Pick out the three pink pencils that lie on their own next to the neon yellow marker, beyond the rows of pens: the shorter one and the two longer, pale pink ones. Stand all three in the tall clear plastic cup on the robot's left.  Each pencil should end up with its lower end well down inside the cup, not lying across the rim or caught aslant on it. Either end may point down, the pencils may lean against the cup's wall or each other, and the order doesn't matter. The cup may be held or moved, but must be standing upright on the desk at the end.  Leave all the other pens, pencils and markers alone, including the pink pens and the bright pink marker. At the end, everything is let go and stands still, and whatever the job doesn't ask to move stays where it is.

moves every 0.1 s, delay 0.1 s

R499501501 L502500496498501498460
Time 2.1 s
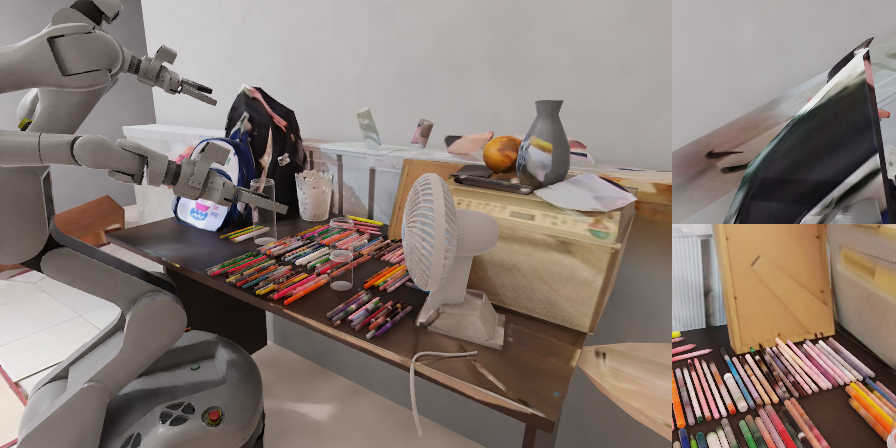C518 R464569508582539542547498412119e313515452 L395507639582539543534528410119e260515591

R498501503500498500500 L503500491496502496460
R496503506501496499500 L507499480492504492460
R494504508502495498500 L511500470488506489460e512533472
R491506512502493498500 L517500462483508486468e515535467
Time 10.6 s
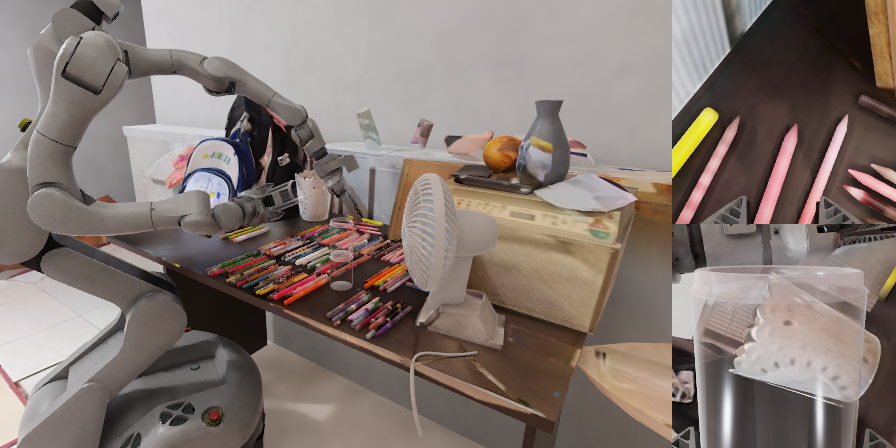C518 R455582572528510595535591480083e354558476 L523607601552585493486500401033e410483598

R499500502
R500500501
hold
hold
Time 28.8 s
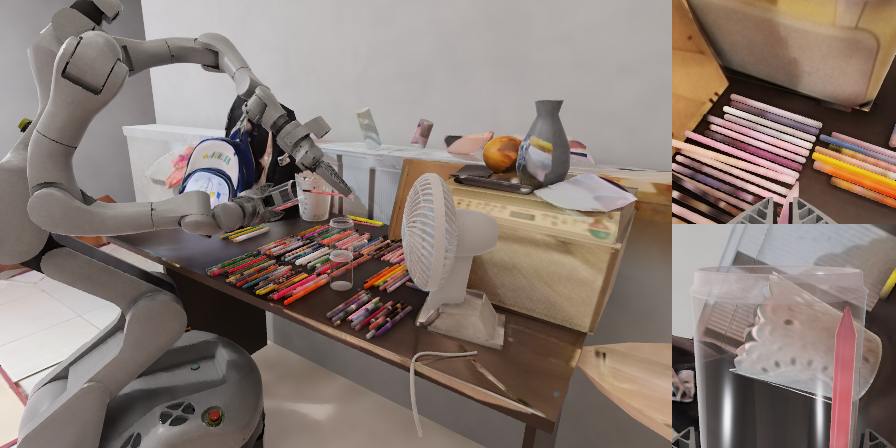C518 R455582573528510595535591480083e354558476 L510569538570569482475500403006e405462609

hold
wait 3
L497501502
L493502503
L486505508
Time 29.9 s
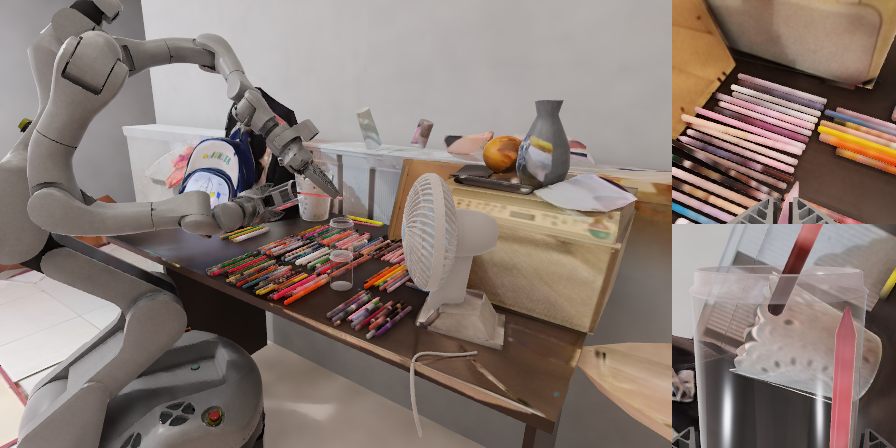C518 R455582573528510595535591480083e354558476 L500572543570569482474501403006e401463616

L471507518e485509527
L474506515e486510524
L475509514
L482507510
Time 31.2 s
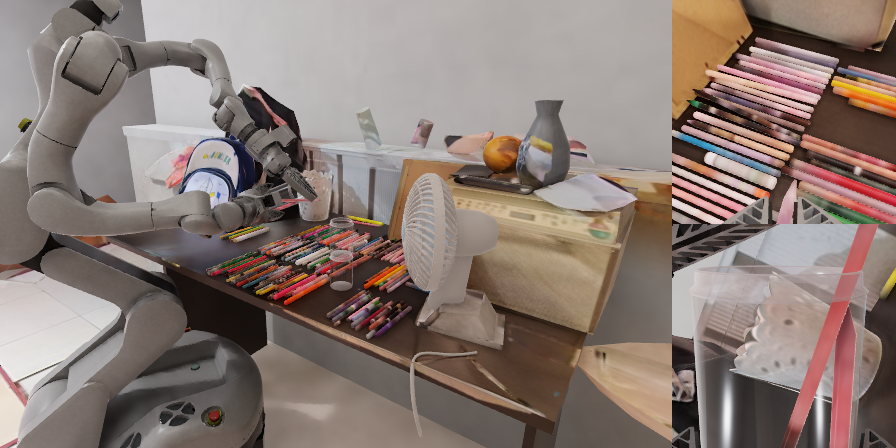C518 R455582573528510595535591480083e354558476 L485576552570569482475501403017e394465628

hold
hold
hold
hold
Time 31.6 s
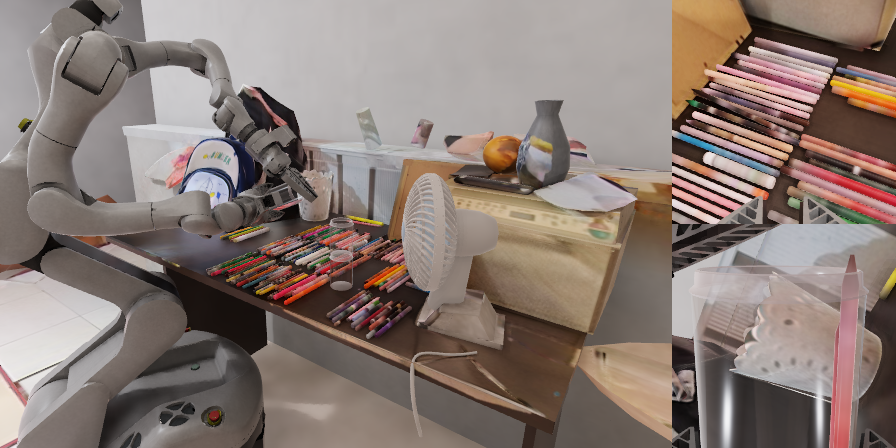C518 R455582573528510595535591480083e354558476 L485576552570569482475501403017e394465628

hold
L505497501500498500500
L509494502500496501500
L519487504500491501500
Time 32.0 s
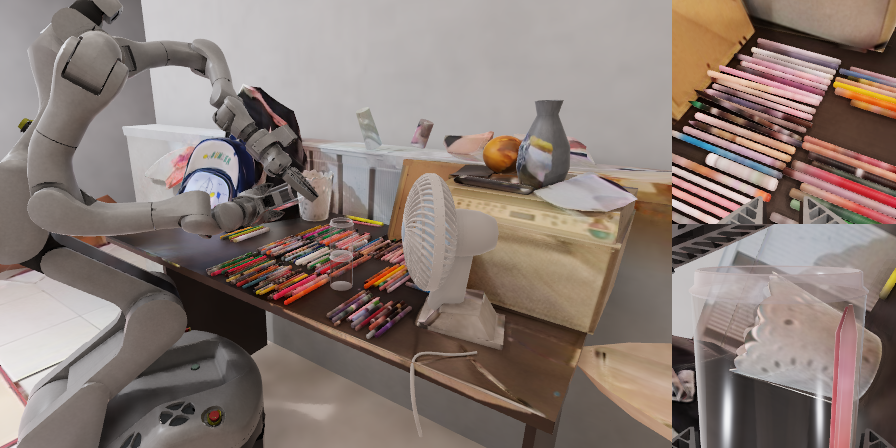C518 R455582573528510595535591480083e354558476 L487576552570569484477501403017e394465627

L526483507500487501500
L524484512498481500500
L519489517497477500500e515498477
L511495519497476500500e516493471
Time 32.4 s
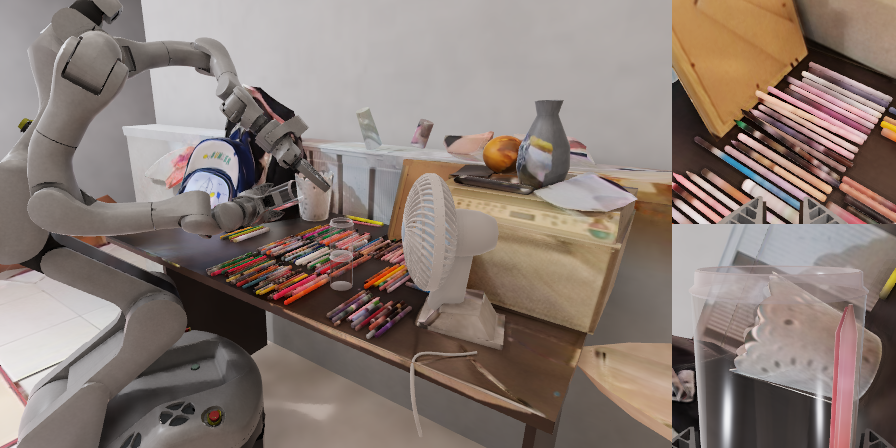C518 R455582573528510595535591480083e354558476 L496570557572570499499499400017e398464621

L510493519497476499500
L509495522497476499500
L513492524497476498500e511476451
L518503533497480500500
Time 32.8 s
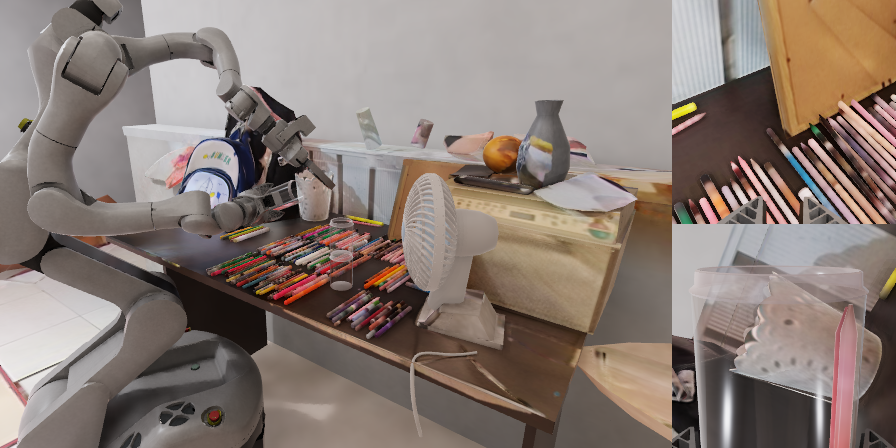C518 R455582573528510595535591480083e354558476 L499570567567571521535494406017e404459608

L524514540497484501500
L521532545496492506500
L519542542496500508500e501516512
L519544545496504509500e500517513
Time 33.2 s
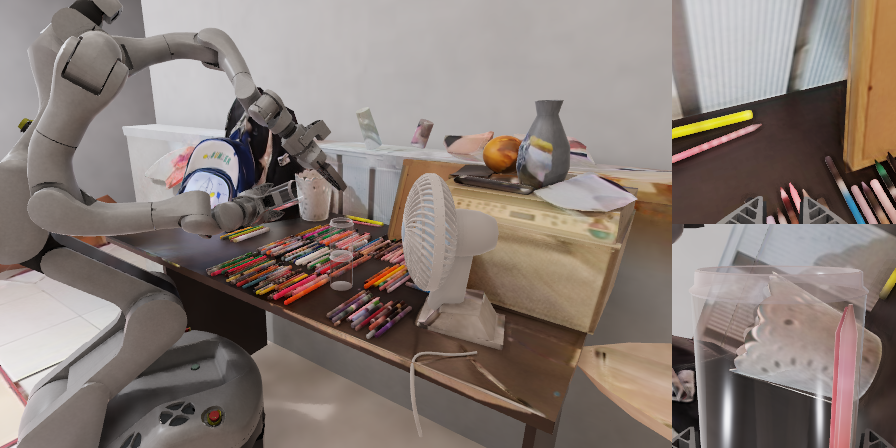C518 R455582573528510595535591480083e354558476 L508577583560575528550492414017e406462603

L520542542497507508500
L518545542497508509500
L518545541497508509500
L515538534497507507500e506536494
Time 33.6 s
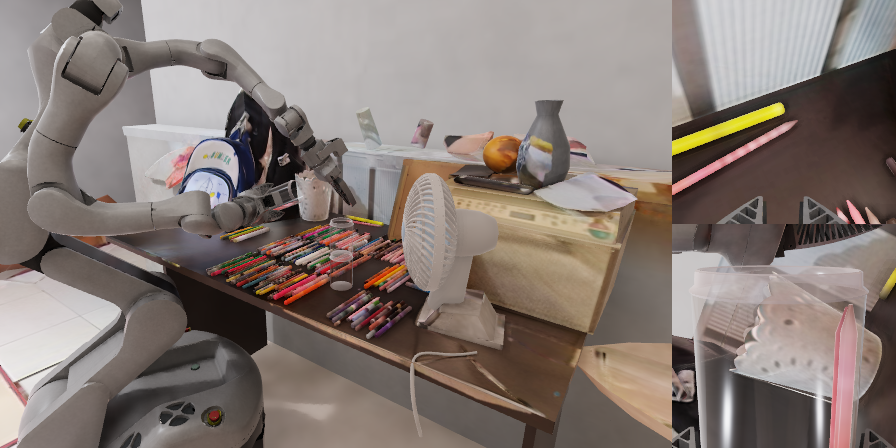C518 R455582573528510595535591480083e354558476 L517594601554582520543493410017e407470606

L511533526497506506500e507538487
L505526516498503505500
L502517508499502504500
L501509500499502502500
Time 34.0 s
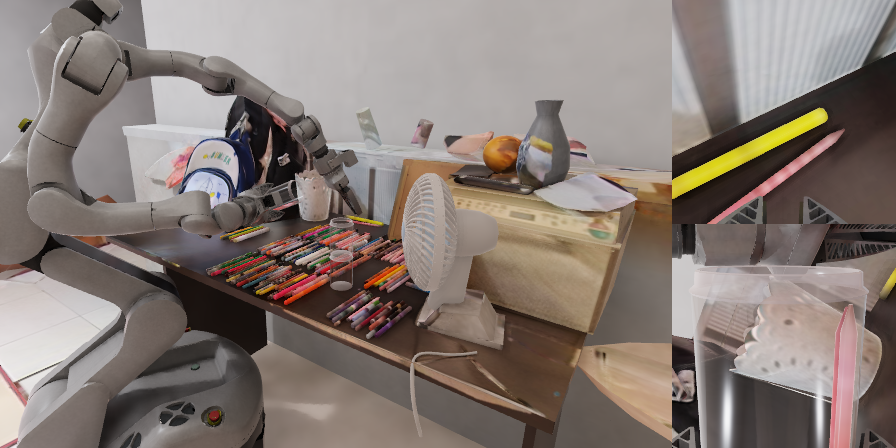C518 R455582573528510595535591480083e354558476 L522605611549586514537494407017e410482602

L499504498
L498502497
L499501498
hold
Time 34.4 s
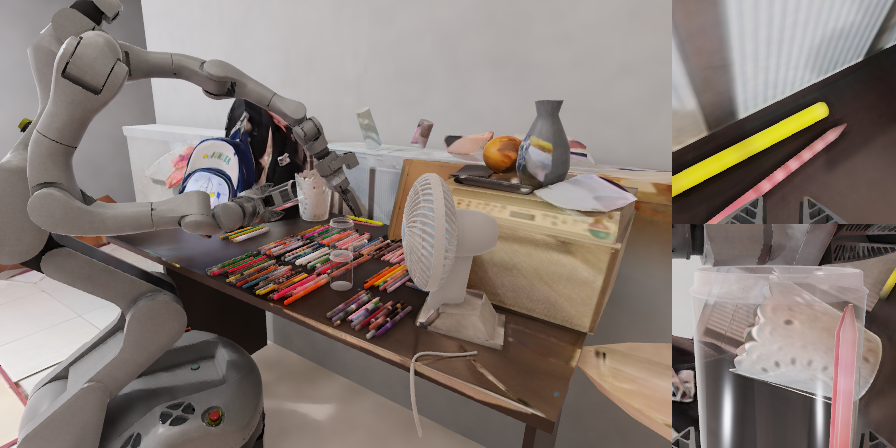C518 R455582573528510595535591480083e354558476 L522606611548587513537494407017e410484599

hold
L499501498
L499501498
hold
hold
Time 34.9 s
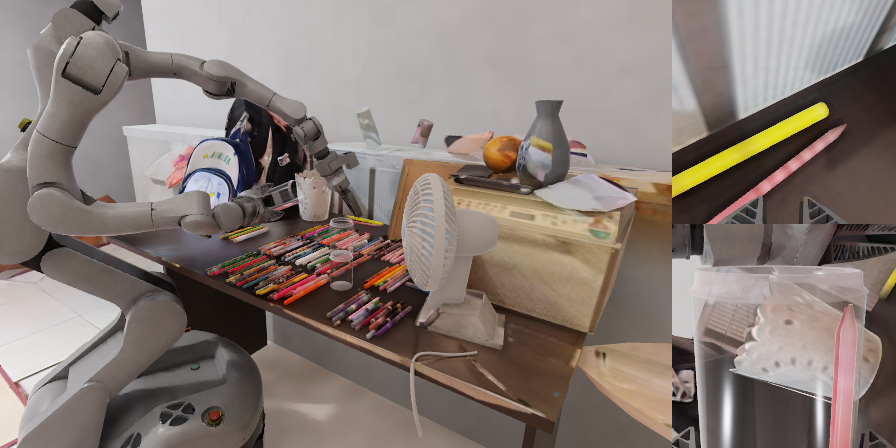C518 R455582573528510595535591480083e354558476 L522606611548587513536494407017e410484599

hold
hold
L502501500500500499540
L504502501499500498540
L507504502498500497540
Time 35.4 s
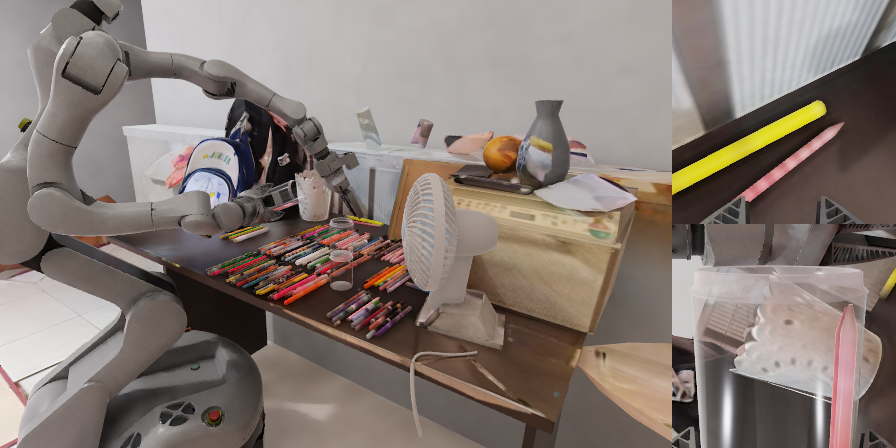C518 R455582573528510595535591480083e354558476 L522607611549586512536493407053e410485599

L508505504498499496527
L510508505499499495516
L510511504500499494505
L508511503500499495500
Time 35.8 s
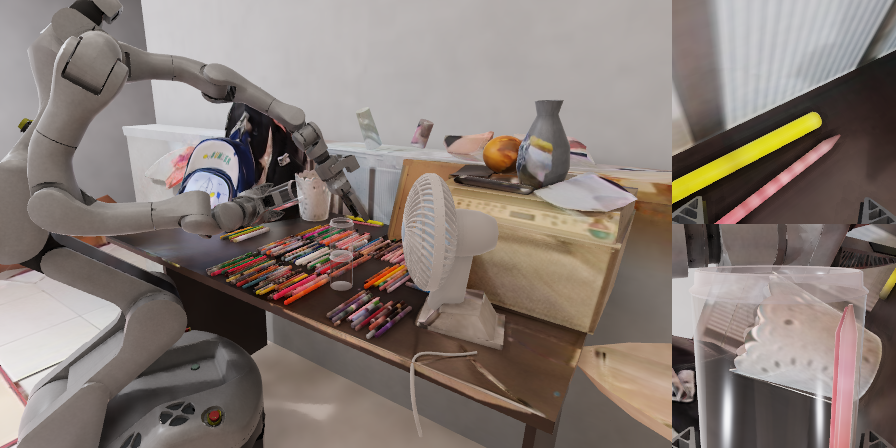C518 R455582573528510595535591480083e354558476 L525609611554584511535489407078e410488600

L506510502500500496500
L504506503
L504503502
L502500500
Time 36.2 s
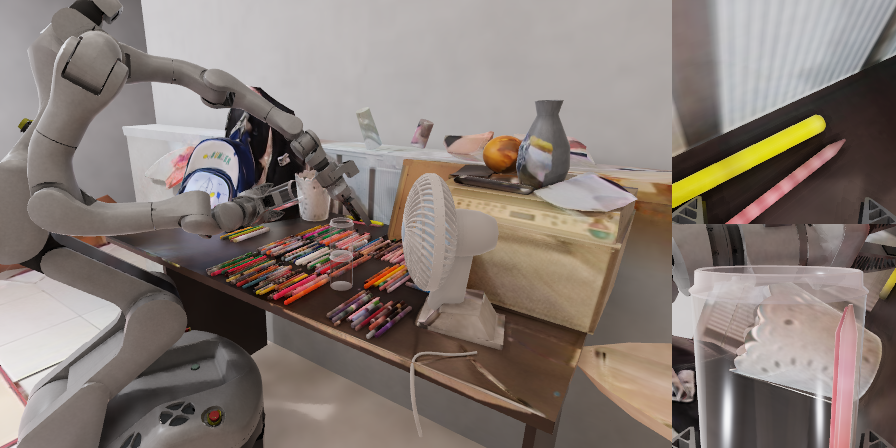C518 R455582573528510595535591480083e354558476 L527613612557581511535488407078e410491599

L499501497
L496500493500499501500
L494500490499499503500
L493500486499499503500
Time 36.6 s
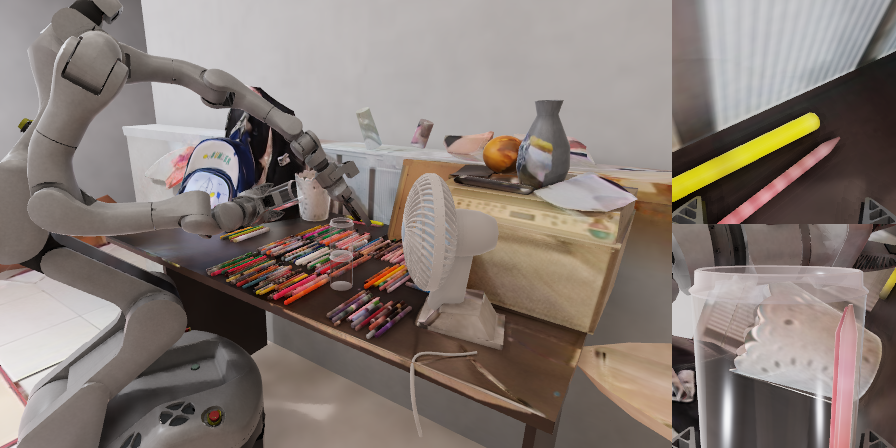C518 R455582573528510595535591480083e354558476 L527613610557582511535488407079e410491599

L493500485
L494500484499500502500
L495500486498500504500
L496500489499499503500
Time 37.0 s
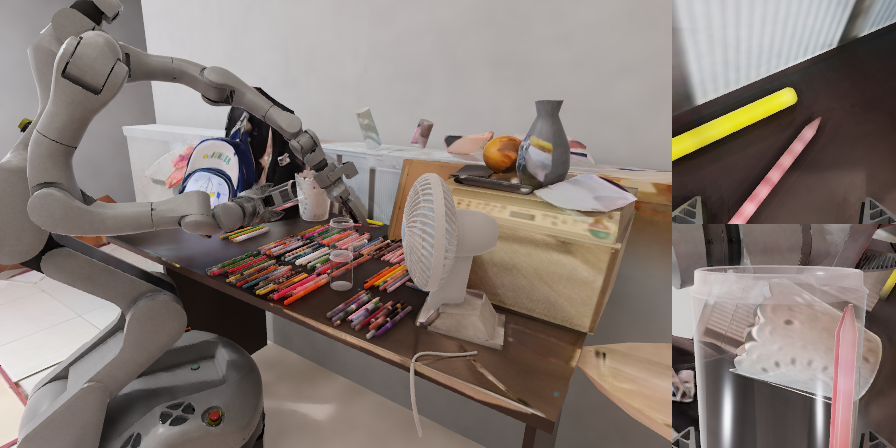C518 R455582573528510595535591480083e354558476 L524613605554584510535489407079e410489599

L497500492
L499493496499500502500
L500487499498500504500
L504483504501508502500e500493501
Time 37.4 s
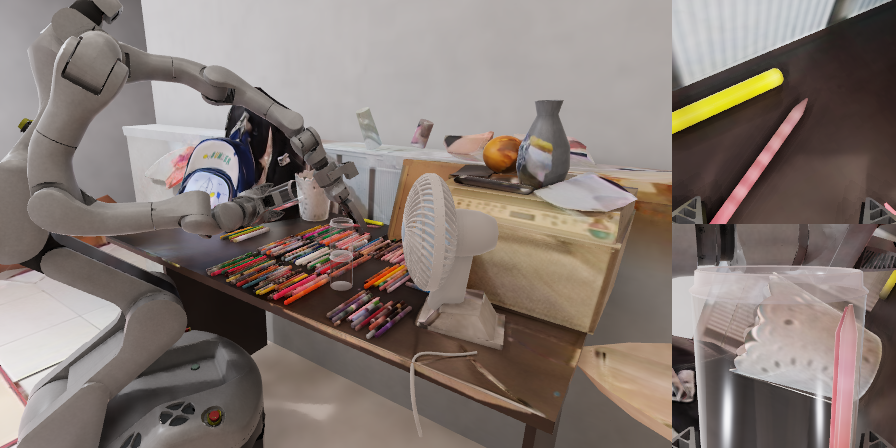C518 R455582573528510595535591480083e354558476 L522612603550586510536490407079e410488597

L504485505504516500500e499492505
L501492511506520500500
L503495509507522498500
L504496506505516498500e498497508
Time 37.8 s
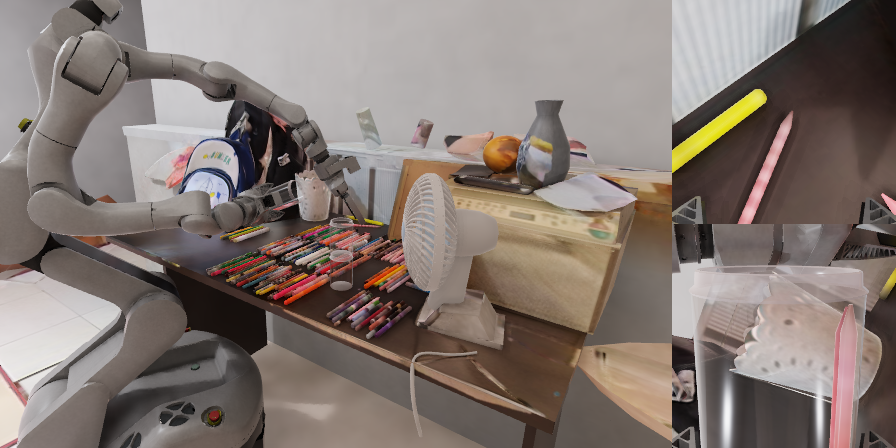C518 R455582573528510595535591480083e354558476 L523609604551586503512496401079e410486598

L504496504503509498500
L500500504501503500500
hold
hold
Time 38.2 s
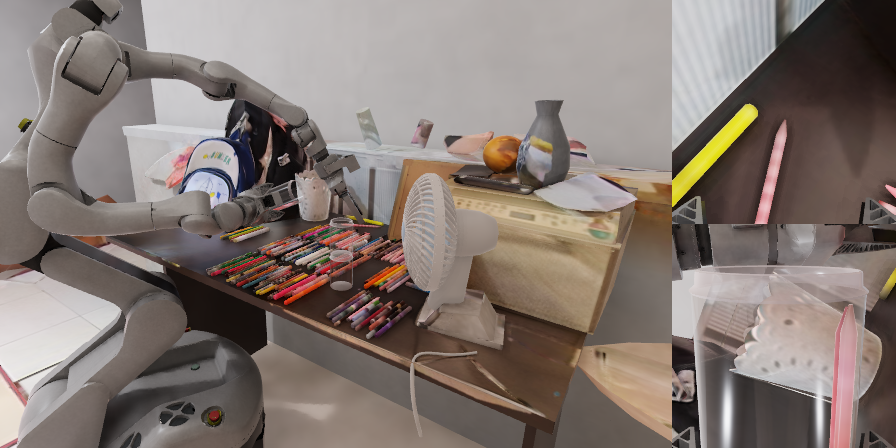C518 R455582573528510595535591480083e354558476 L524608606552585500500500400079e410485600

hold
hold
L505501502500500497460
L511502502500499494460
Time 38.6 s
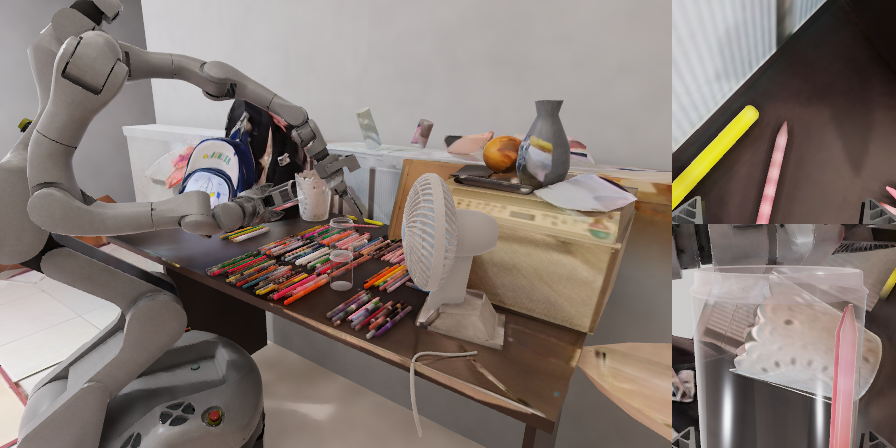C518 R455582573528510595535591480083e354558476 L525608606553585500500500400070e410486599

L516503503500498492460
L520503504500498490485
L520505503500498490493
L518507503500498490500
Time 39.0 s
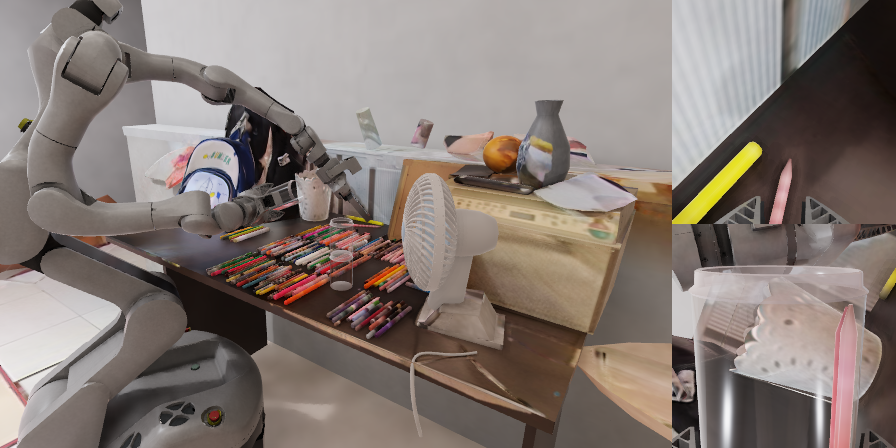C518 R455582573528510595535591480083e354558476 L531609606562578501502500400019e409490601

L513509502500498493500
L507511500500499496500
L504509498
L502507498
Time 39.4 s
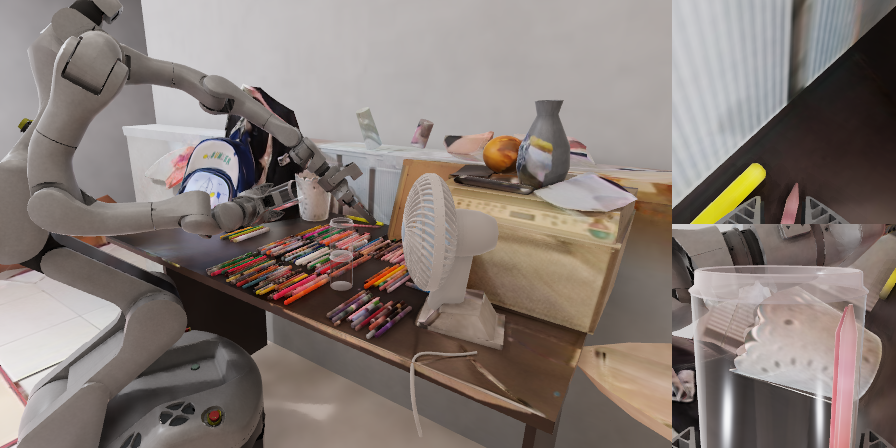C518 R455582573528510595535591480083e354558476 L535612607568573502503500400019e409496599

L501504499
L500502499
L501501500
hold
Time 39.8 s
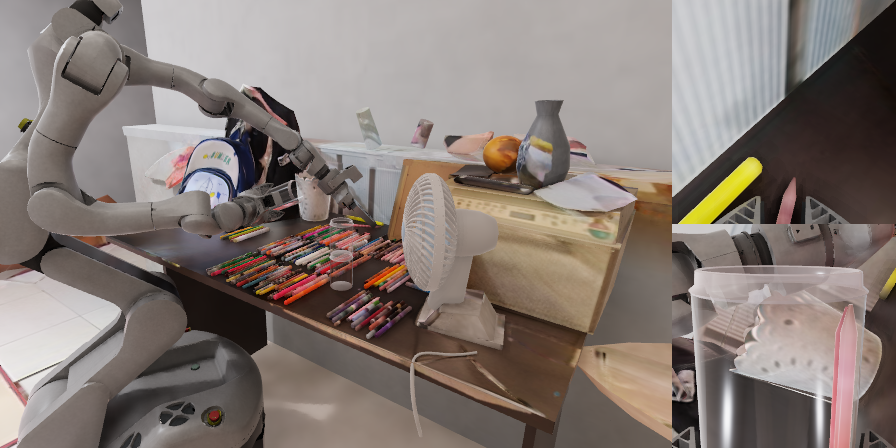C518 R455582573528510595535591480083e354558476 L536614607569573502503500400019e409499597

hold
hold
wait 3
L500501500
hold
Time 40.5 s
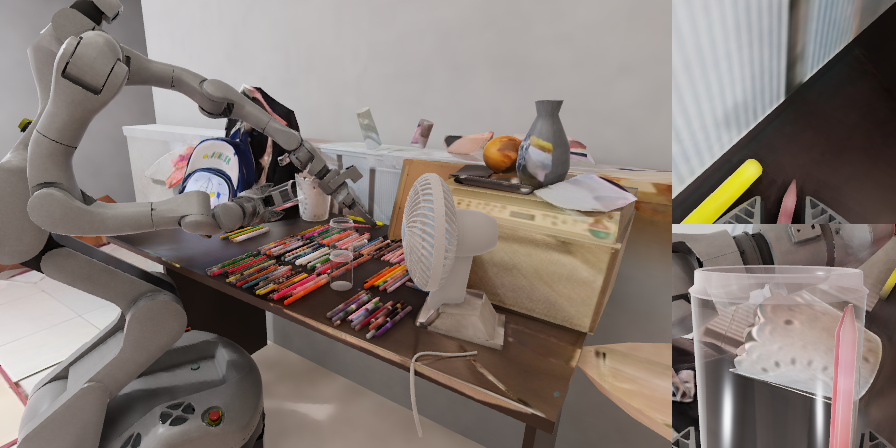C518 R455582573528510595535591480083e354558476 L536614607569572502503500400019e409499596

hold
hold
hold
L499501500500500500487
L500501500500500500487
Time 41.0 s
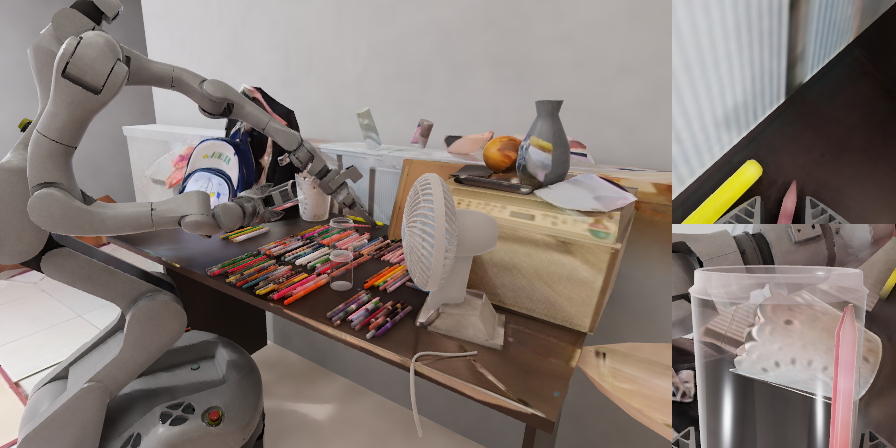C518 R455582573528510595535591480083e354558476 L536614607569572502503500400015e409499596

L500501499500500500495
hold
L499499499
hold
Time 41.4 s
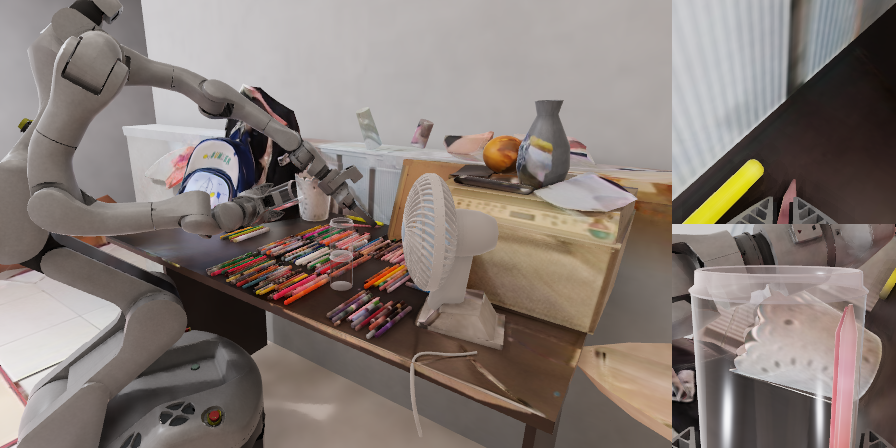C518 R455582573528510595535591480083e354558476 L536614607569572502503500400006e409499596

hold
hold
hold
hold
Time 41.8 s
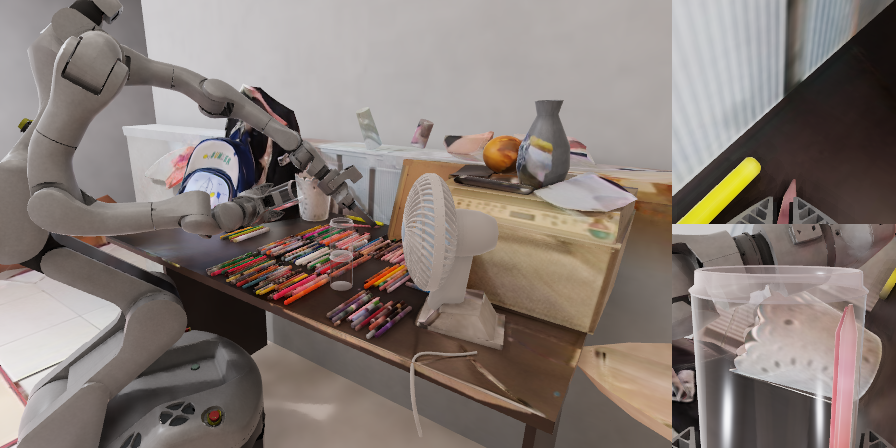C518 R455582573528510595535591480083e354558476 L536614607569572502503500400006e409499597

L501495500500499500495
L501490500500499500495
L502478495499496503495
L504468491499493506509
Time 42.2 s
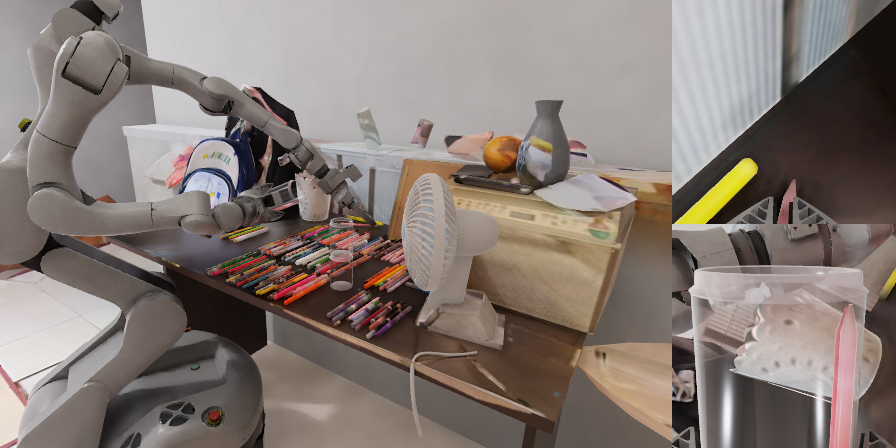C518 R455582573528510595535591480083e354558476 L535612606568573503505500400006e409496598

L499461472500498506500
L492458458501503504500
L485461450500508502500e494460526
L482464449500511500500e491468527
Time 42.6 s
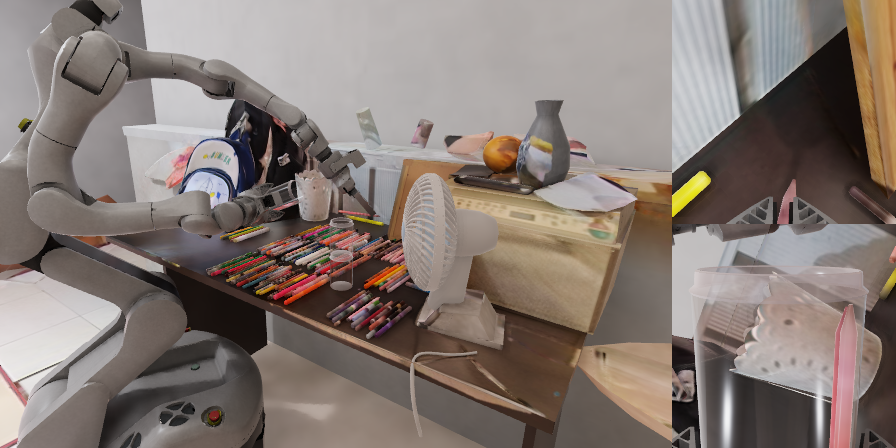C518 R455582573528510595535591480083e354558476 L533598592562578503505500400006e410482600

L478469451501511501500
L480468449501511500500
L479467446500512500500
L476469447500512500500e493484512
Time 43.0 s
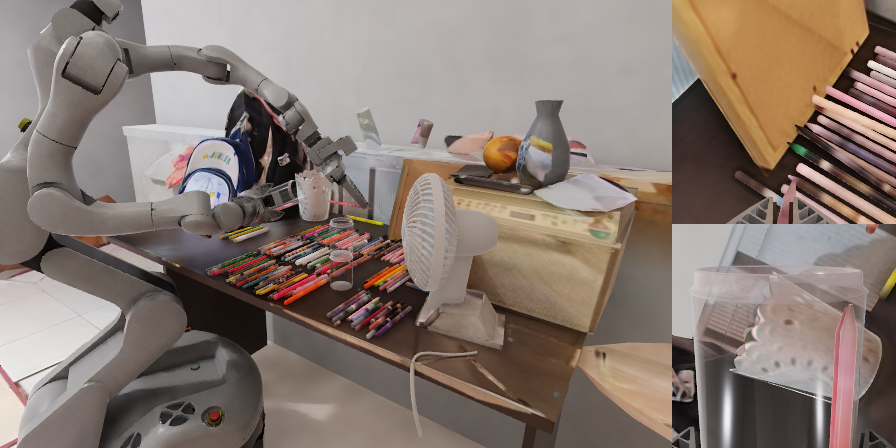C518 R455582573528510595535591480083e354558476 L524586571561579494489501401006e407471607

L470471450500512500500e491488516
L463480455501511501500
L465484463501509501500
L468485468500508501500e493496513
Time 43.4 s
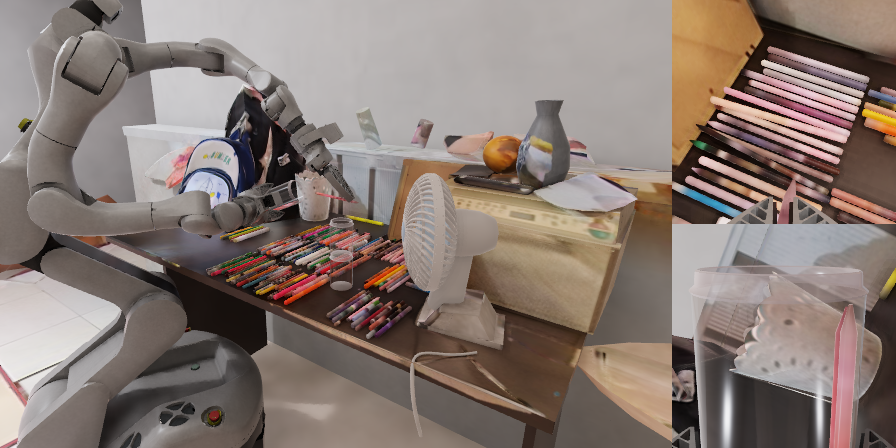C518 R455582573528510595535591480083e354558476 L511576550559579484473501404006e404465611

L477490481500505500500e494501512
L484498491501503500500
L493499496
L500498499
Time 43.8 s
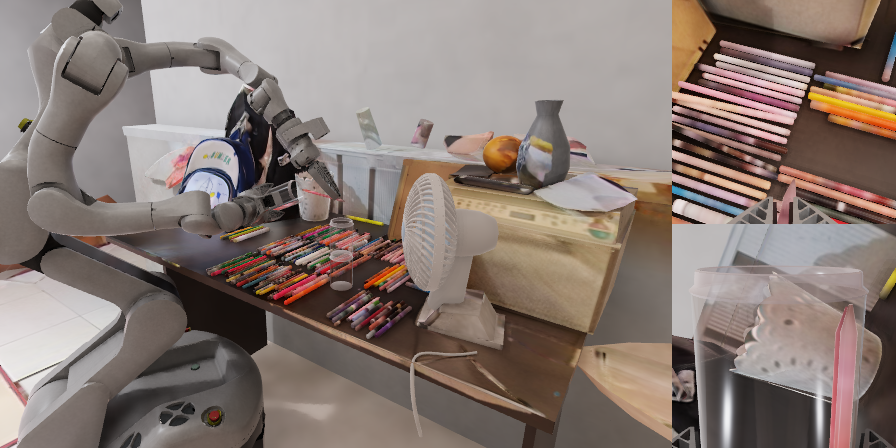C518 R455582573528510595535591480083e354558476 L502573542557580480466501406006e402464614

L503498501
L503498501
L503498501
L502498501
L502499501
hold
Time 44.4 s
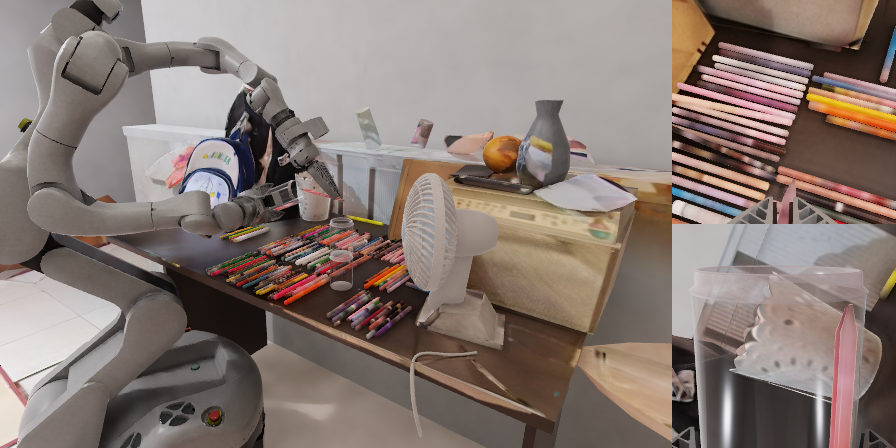C518 R455582573528510595535591480083e354558476 L502572542558579480466501406006e402464614

hold
hold
L497501502
L493502504
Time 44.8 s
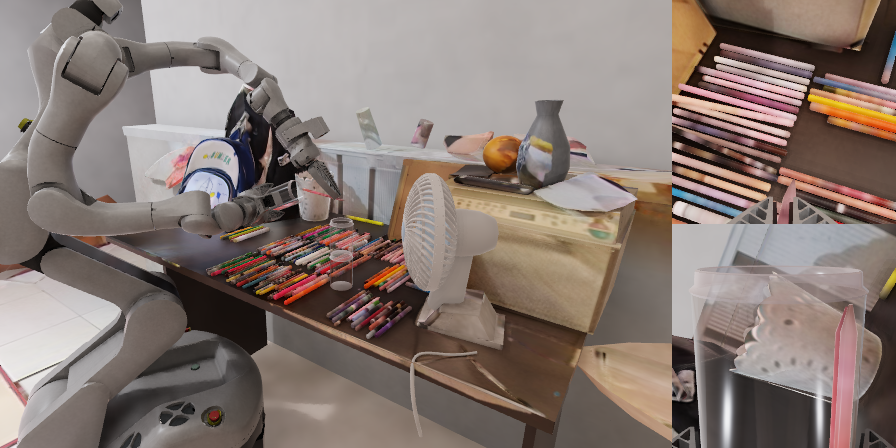C518 R455582573528510595535591480083e354558476 L502572543558579480466501406006e402464615

L483505509
L476506513
L471507516499501501500
L468507518e479511532
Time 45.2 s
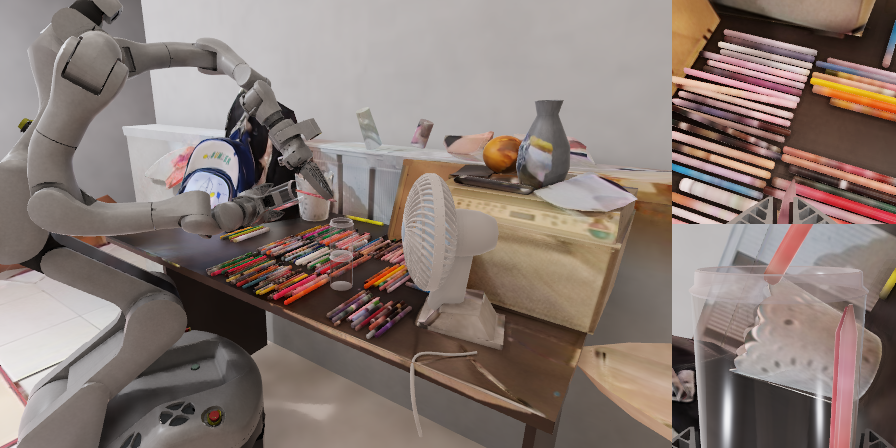C518 R455582573528510595535591480083e354558476 L496574546558579480466501406006e399464621

L469507517e479513531
L468511516
L477508511
L486504507500501500500
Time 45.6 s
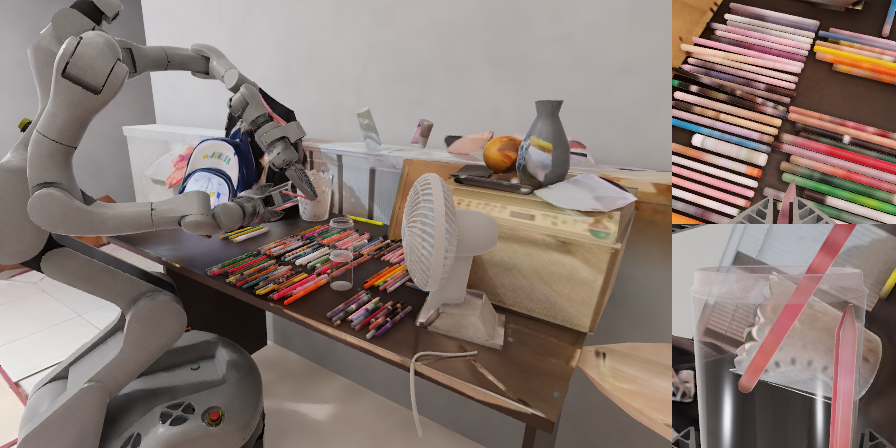C518 R455582573528510595535591480083e354558476 L485576553557579479465501406006e392467631

L493503503
L496502500
L497501497
L497501497
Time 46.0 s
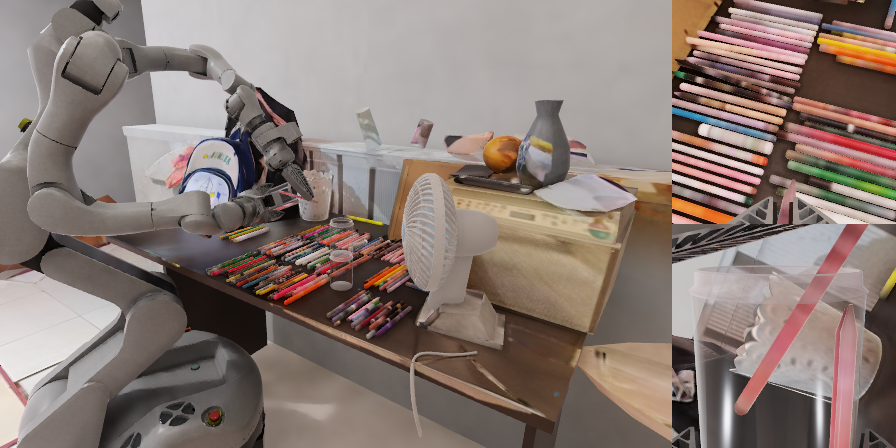C518 R455582573528510595535591480083e354558476 L483577555558579479465501406006e390467633

L497501497
L498501498
L498501498
L499501499
hold
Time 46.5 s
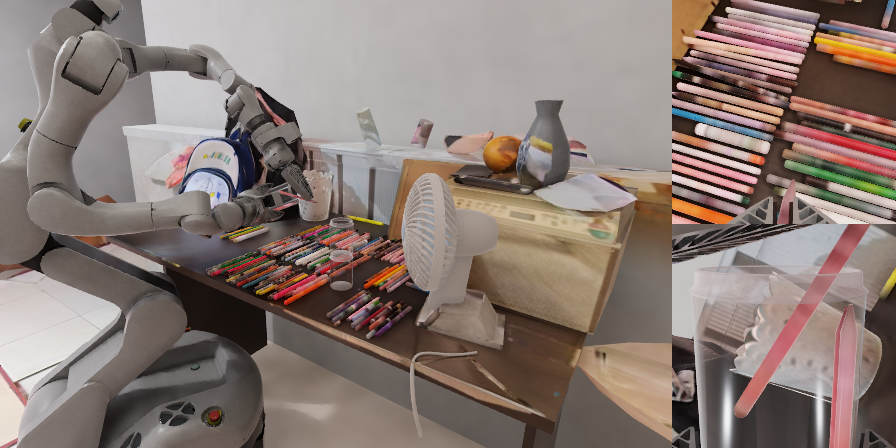C518 R455582573528510595535591480083e354558476 L482577554558579479464501407006e390467633

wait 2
L499501500500500500514
L499501500500500500512
L500500500500500500507
hold
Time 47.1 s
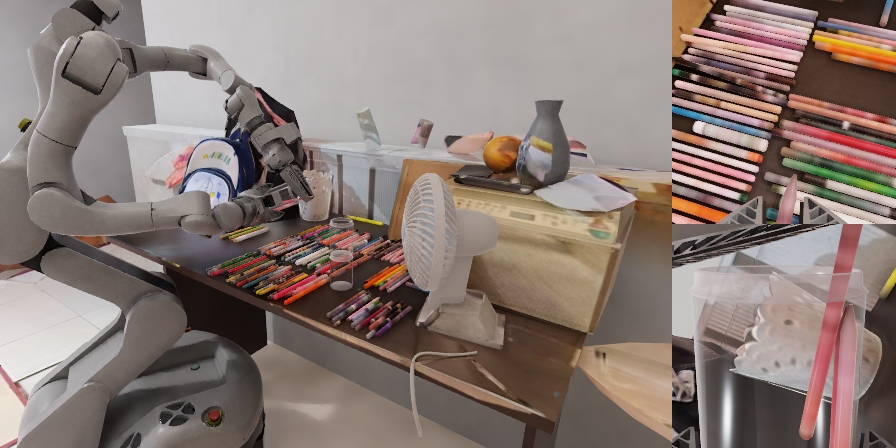C518 R455582573528510595535591480083e354558476 L482577554557579479464501407017e390468633

hold
hold
hold
hold
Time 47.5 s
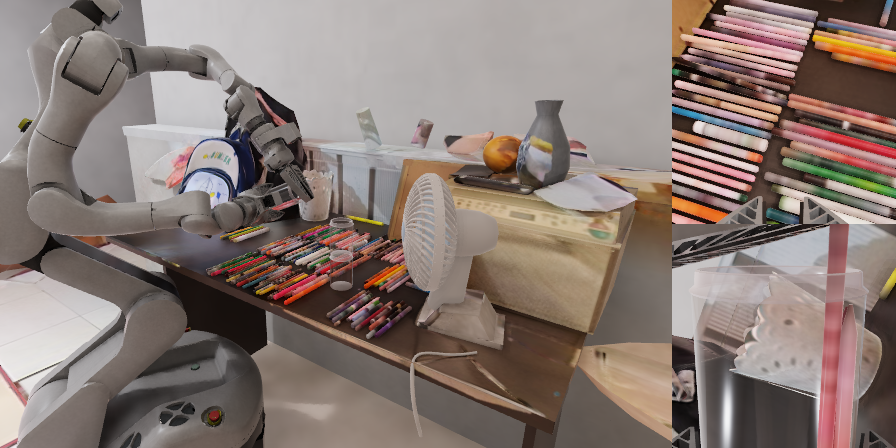C518 R455582573528510595535591480083e354558476 L482577554557579479464501407017e390467633

L504496502
L507493503
L515484506
L522477509
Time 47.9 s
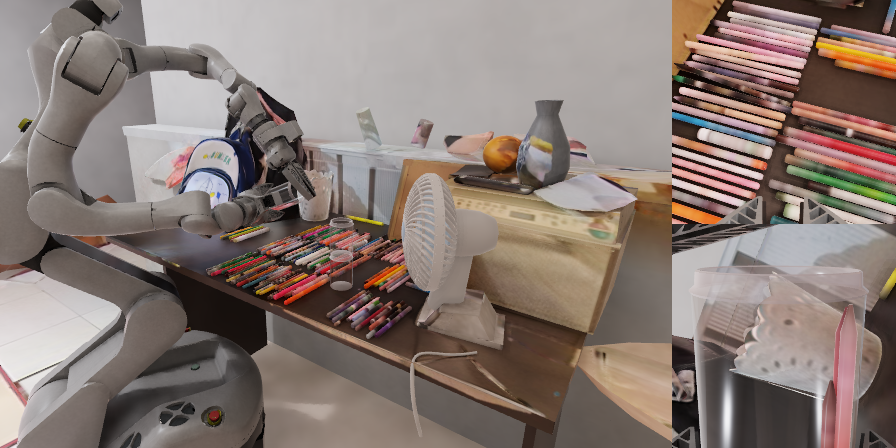C518 R455582573528510595535591480083e354558475 L484575555558579479465500406017e389466632

L526473511
Re500500493 L525473511
Re500500492 L518480508e501495497
L512487505e501500499
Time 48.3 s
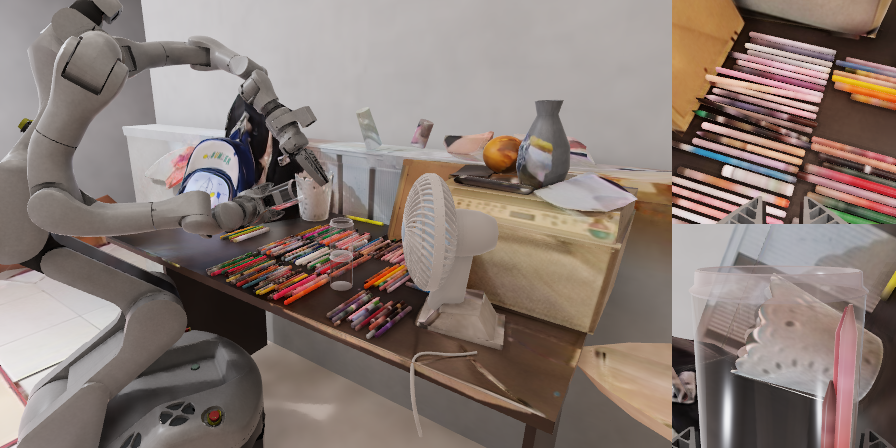C518 R455582573528510595535591480083e355558475 L494564558558579478465500407017e390461630

R498500501499500498500 L503500504
R498499501498500496500
R497499500496500491500
R496499500494499486500
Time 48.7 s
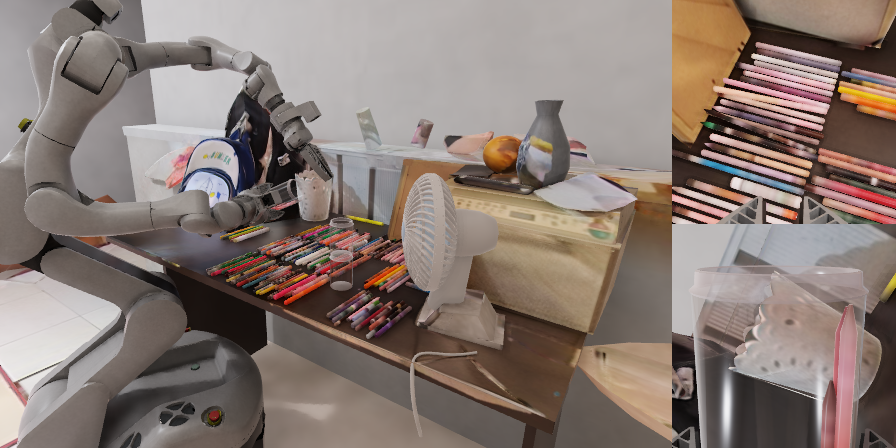C518 R454582573529511595539589478083e353558473 L496563559558579479465500406017e390461630

R495498500493499482500
R494498501491499479500
R493498501491498477500
R492497500491498476500
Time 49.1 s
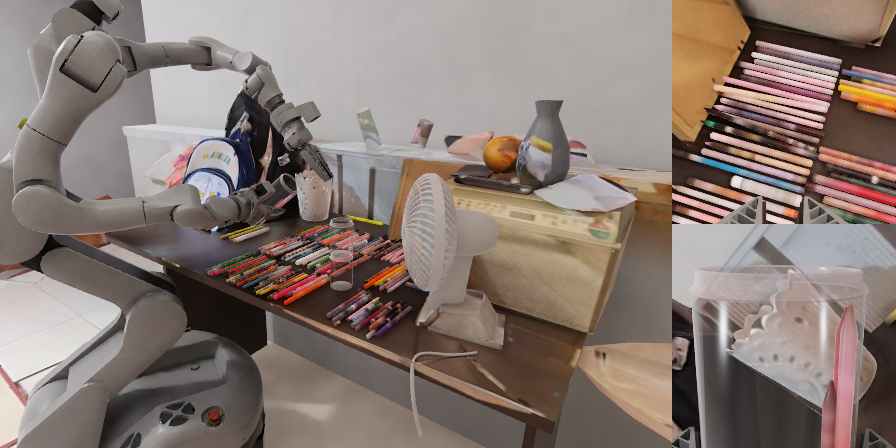C518 R452582574531514594564570469083e349555465 L496563559557579479464501407017e390461630

R492498500491498476500
R491497501491498477500
R492497501491499477500
R493497500491499477500
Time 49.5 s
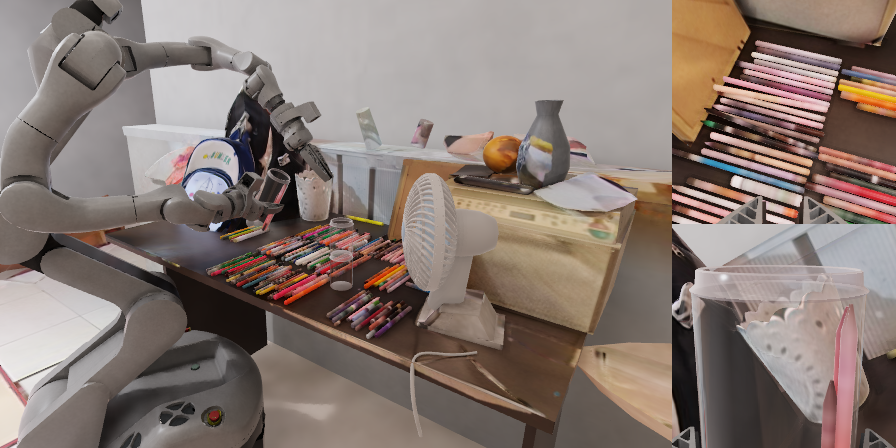C518 R450582574533516593582544463083e346552459 L496563559557579479464501407017e390461630

R492497500491499477500
R492496501491498477500
R492501502493498481500
R494507502495499485500
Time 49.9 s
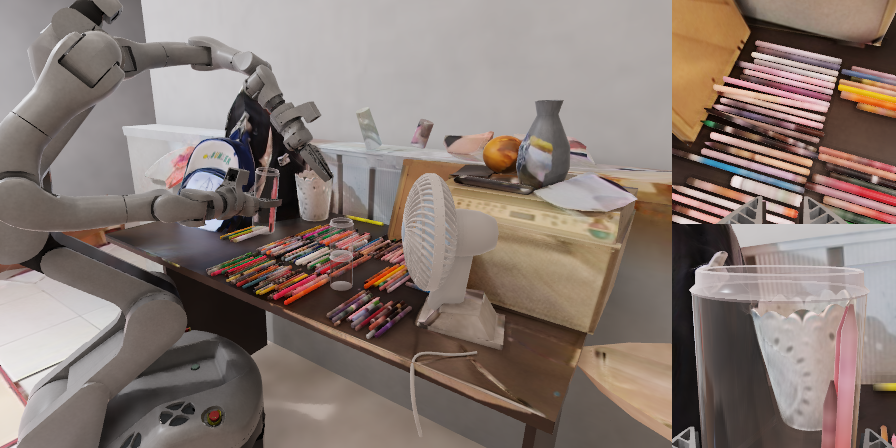C518 R448581574537518591591511461083e343549453 L496563559557579479464501407017e390461630

R496517500497500492500
R497522500
R499517501
R501508502
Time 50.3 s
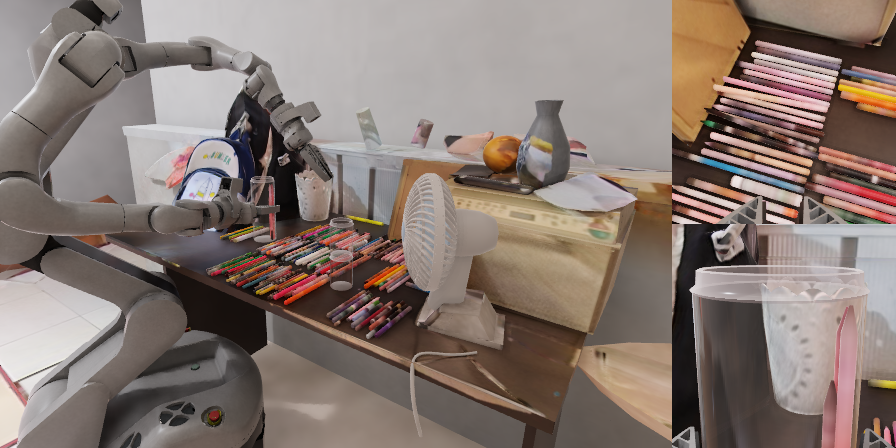C518 R446589574538518591592501461083e344549452 L496563559557579479464501407017e390461630

R501501502
R500501501
hold
hold
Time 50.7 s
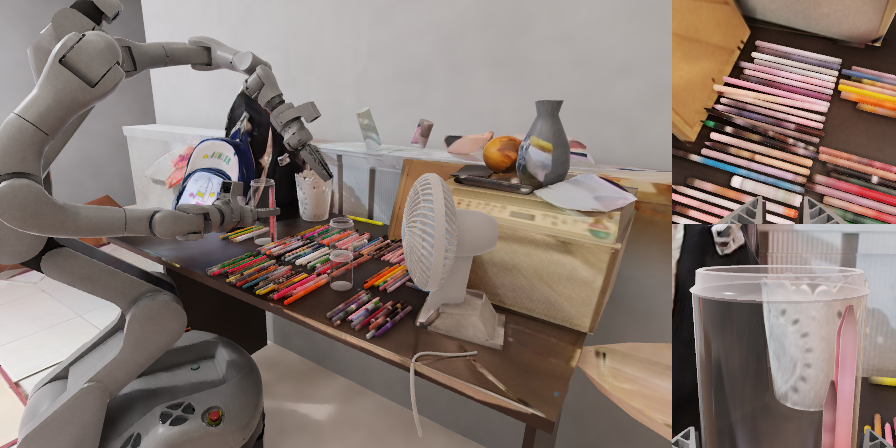C518 R446590574538517591592500461083e344550453 L496563559557579479464501407017e390461630

hold
hold
R500501501500500500538
R500501501500500500538
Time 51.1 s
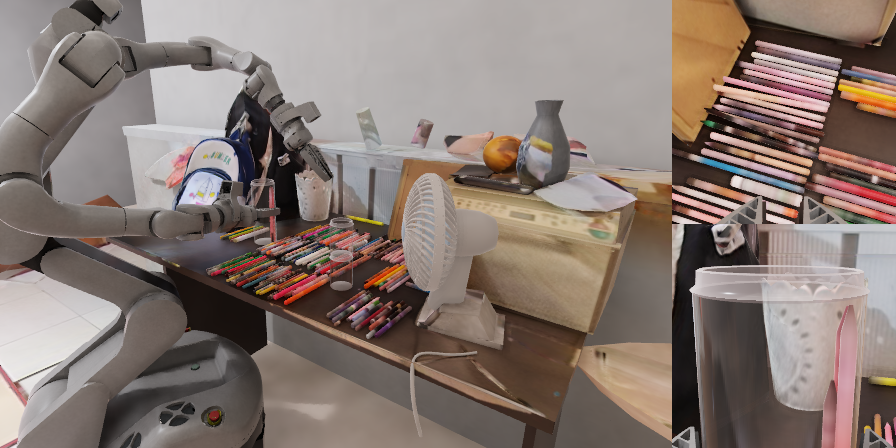C518 R446590574538517591592500461090e344550453 L496563559557579479464501407017e390461630

R500499501500500500523
hold
hold
hold
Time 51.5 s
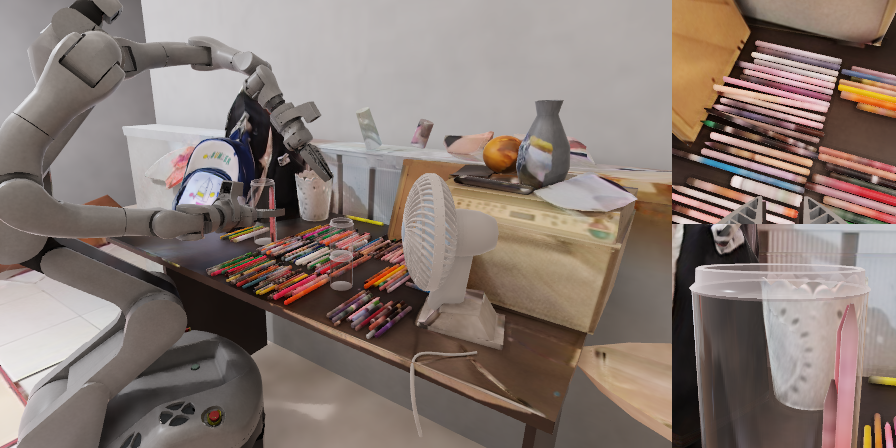C518 R446590574539517591592500461119e344550452 L496563559557579479464501407017e390461630

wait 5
R498499495
R497498491
R492497478
R487495468
R483495464
